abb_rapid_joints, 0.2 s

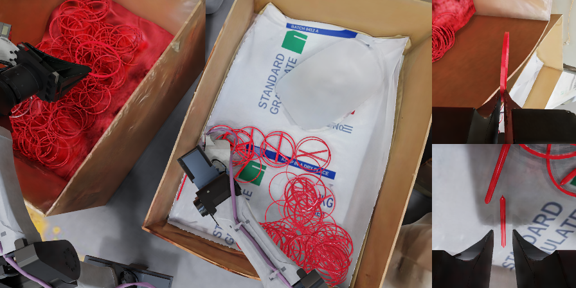R joints 49 118 85 -47 5 35, 256 68 188, 17 6 -98, 23 -97 -2, 21. L joints 36 108 104 -49 45 -38, 432 375 427, 77 -32 -56, 45 -36 82, 3. Camera 231 57 1097, 17 4 -98, 23 -97 0
T_ROB_R: MoveAbsJ [48.7,118.5,85.0,-47.5,5.0,34.7], vmax, fine, tool0;
T_ROB_R: g_MoveTo 21.3;
T_ROB_L: MoveAbsJ [35.9,107.5,104.5,-49.2,44.6,-38.2], vmax, fine, tool0;
T_ROB_L: g_MoveTo 3.2;

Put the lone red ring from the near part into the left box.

T_ROB_R: MoveAbsJ [49.0,117.8,88.2,-52.7,7.0,34.7], vmax, fine, tool0;
T_ROB_R: g_MoveTo 21.4;
T_ROB_L: MoveAbsJ [37.3,110.9,103.6,-44.8,44.2,-39.7], vmax, fine, tool0;
T_ROB_L: g_MoveTo 0.0;
